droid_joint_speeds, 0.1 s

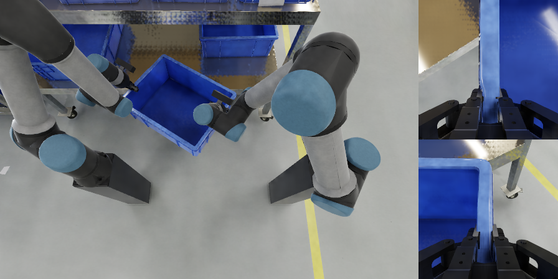R joints -124 -53 120 -157 -130 89, 311 -71 -218, 54 -35 -77, -55 -83 0, 10. L joints -209 -62 145 -193 -91 4, 433 388 -224, 29 -18 -94, -54 -84 -1, 10. Camera -225 9 685, 38 0 -92, 0 -100 0

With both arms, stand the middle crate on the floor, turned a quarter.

[0.49, -0.24, 0.21, 0.75, 0.27, 1.19, 1.00, -0.57, 0.09, 0.05, -0.16, 0.02, -0.04, 0.99]
